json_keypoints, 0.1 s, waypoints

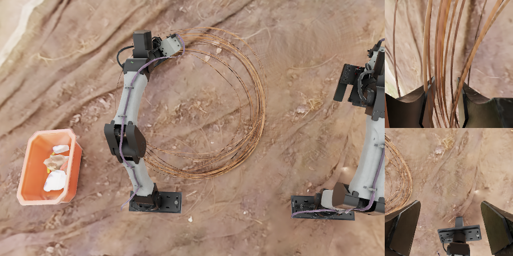R 310 -359 638, 53 -3 -85, -21 -97 -9, 87. L 551 312 498, 66 -1 -75, -67 -47 -58, 29. Camera -33 -64 1575, 25 18 -95, 4 -98 -18
{"right": {"points": [247.0, -354.6, 740.3, 321.6, -306.5, 643.4, 299.0, -410.6, 633.5]}, "left": {"points": [472.1, 313.8, 588.7, 535.0, 300.5, 484.4, 567.6, 323.7, 512.6]}}

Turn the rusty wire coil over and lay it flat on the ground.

{"right": {"points": [249.9, -354.5, 741.4, 325.0, -306.4, 644.9, 302.4, -410.5, 634.8]}, "left": {"points": [461.3, 311.1, 623.8, 541.9, 301.6, 534.8, 554.1, 311.6, 547.0]}}
